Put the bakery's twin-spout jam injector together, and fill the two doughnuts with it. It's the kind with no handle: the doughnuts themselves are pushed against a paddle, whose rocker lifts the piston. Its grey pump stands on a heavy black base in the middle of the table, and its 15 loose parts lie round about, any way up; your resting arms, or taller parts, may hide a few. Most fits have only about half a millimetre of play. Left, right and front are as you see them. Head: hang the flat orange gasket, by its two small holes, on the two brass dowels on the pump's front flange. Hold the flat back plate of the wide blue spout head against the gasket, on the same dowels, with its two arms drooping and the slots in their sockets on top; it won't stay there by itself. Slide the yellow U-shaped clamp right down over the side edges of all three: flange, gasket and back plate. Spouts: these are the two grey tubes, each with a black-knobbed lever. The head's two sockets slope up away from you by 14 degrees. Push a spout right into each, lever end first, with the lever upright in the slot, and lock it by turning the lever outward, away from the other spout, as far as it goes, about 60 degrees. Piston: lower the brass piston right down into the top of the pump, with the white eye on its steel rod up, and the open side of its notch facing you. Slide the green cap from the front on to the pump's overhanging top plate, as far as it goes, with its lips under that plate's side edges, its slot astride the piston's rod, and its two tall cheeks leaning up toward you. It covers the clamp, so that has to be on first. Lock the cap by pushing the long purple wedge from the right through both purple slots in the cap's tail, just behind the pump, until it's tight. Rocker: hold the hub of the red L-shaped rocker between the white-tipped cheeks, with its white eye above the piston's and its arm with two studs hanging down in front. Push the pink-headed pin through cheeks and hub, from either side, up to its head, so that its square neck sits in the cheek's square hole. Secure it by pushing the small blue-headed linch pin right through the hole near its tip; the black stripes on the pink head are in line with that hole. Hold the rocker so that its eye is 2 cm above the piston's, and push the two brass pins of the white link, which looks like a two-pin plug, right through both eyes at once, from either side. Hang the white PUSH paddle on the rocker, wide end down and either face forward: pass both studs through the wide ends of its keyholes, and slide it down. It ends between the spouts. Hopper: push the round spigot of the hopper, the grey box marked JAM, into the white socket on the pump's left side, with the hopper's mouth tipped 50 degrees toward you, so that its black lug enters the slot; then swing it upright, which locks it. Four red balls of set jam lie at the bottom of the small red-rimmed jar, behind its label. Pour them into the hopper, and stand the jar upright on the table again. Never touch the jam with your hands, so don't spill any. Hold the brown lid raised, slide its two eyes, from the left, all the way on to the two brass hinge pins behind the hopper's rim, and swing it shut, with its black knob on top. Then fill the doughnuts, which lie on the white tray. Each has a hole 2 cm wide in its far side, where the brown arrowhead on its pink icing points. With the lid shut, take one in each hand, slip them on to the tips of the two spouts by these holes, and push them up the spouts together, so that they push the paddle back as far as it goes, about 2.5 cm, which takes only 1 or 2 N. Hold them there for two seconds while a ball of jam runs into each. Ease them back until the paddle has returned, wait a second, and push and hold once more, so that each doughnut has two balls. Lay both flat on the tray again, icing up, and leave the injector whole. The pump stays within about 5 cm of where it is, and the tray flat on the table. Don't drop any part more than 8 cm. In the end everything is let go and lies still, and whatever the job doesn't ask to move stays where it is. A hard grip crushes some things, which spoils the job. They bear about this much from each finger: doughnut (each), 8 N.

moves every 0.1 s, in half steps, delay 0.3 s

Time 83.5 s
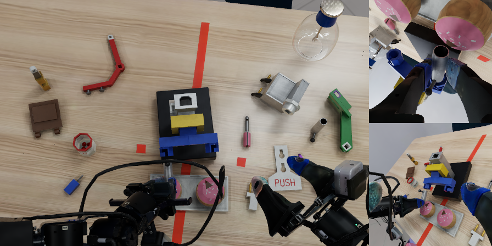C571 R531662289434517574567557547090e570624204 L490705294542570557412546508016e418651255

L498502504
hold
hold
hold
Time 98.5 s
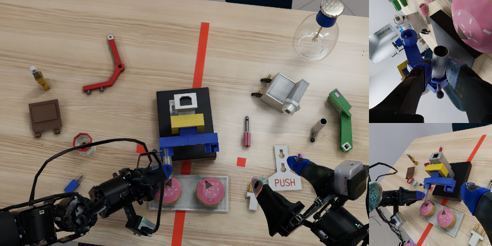C571 R531662289434517574567557547090e570624204 L489703300578540548446582520020e414648253

hold
hold
hold
hold
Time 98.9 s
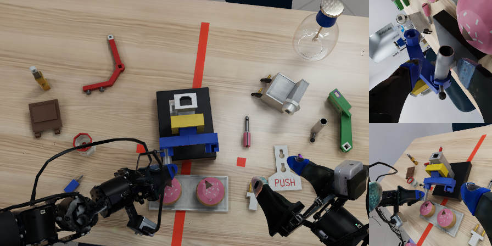C571 R531662289434517574567557547090e570624204 L489702300579539548447582520042e414648253

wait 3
R502512504505492487460
R505526507509482475460
R509530511512480468466
R509530511512482466485e518494534
R509530509510482469495e522488538
R511532507510480467500
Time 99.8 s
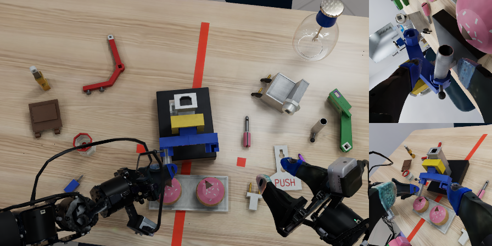C571 R531664290431522569569547555053e571625206 L489702300578539548447582520042e414648253

R513532509510480469500
R513528511510482469500
R515528510510482469500e511492529
R515528508510480469500e514490531
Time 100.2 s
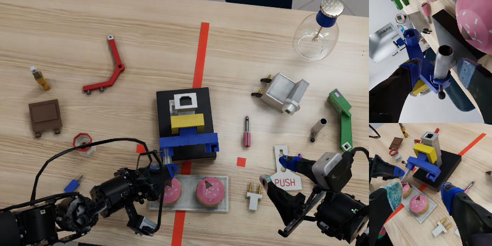C571 R531670291428533561569525568043e574625212 L489702300578539548447582520042e414648253

R519530508510480467500
R517528508510480469500
R515526508510480469500
R515526510511480471500e505498522
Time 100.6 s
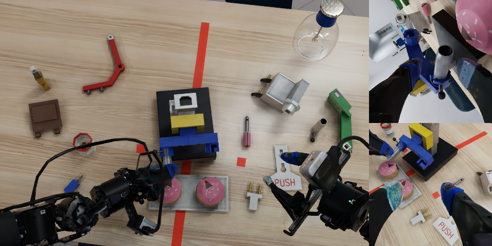C571 R533675293428545553561504579043e576625217 L489702300578539548447582520042e414648253

R515526510511480471500e507496523
R521526508510480467500
R521522512510480469500
R519524512511480471500
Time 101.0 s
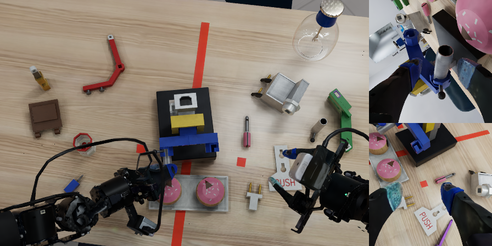C571 R535681294432557546547485587043e576626221 L489702300578539548447582520042e414648253

R519524512511480471500
R517524510509478471500e503500522
R517522512509478471500e503498524
R520522514508478469500
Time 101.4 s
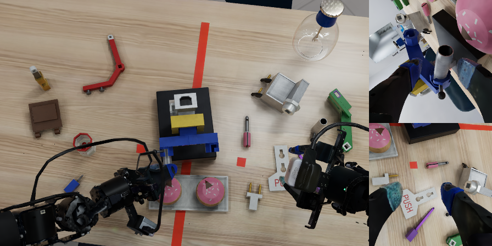C571 R539686296442570542527468591043e576627224 L489702300578539548447582520042e414648253

R522522516508480469500
R518522516509480471500
R516522514507478471500
R518520516507478471500e499500524
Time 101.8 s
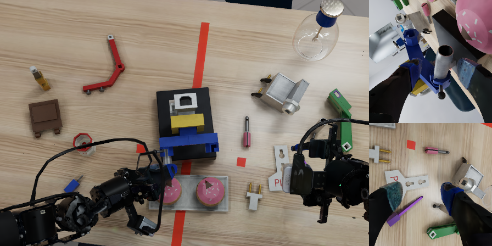C571 R542691298453579538504459591043e576628228 L489702300578539548447582520042e414648253

R518520518507478471500e501498526
R522520518507478469500
R520518520508478469500
R516518520507476471500
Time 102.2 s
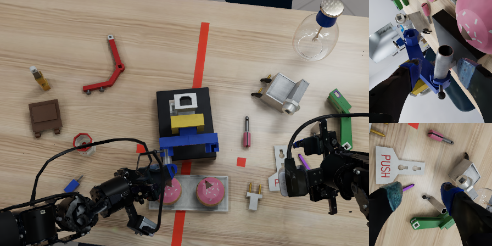C571 R546695300465587536480456587043e576629231 L489702300578539548447582520042e414648253

R517518522507476471500
R521516524507478471500
R519516522507478471500
R519516522505478469500
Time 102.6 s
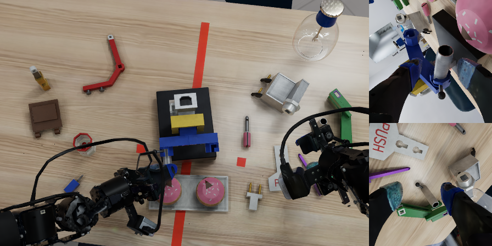C571 R550700303480591536455459579043e575630236 L489702300578539548447582520042e414648253

R517516524505476469500
R519516526505476471500
R521514524505476471500
R521514524505478469500
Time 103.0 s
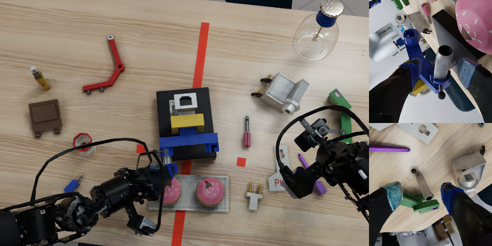C571 R555704307495592538434468568043e574632240 L489702300578539548447582520042e414648253

R519512526505476469500 L483492488500500500540
R517512528505476469500 L465482478500500500540
R521510528505478469500 L448470482492506497535
R519510528505478471500 L439460493485512492516
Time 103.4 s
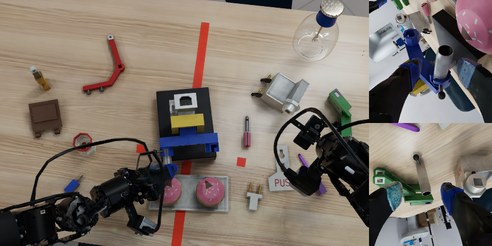C571 R559707311508591541418483555043e572633244 L489702300578539549447582520049e413648253

R512506519502486484500 L454474505491508495506
R504512514499496494500 L455470513493508495500e477468493
R502520516 L454458505484514488500e475464491
R500524514 L445458510487510489500
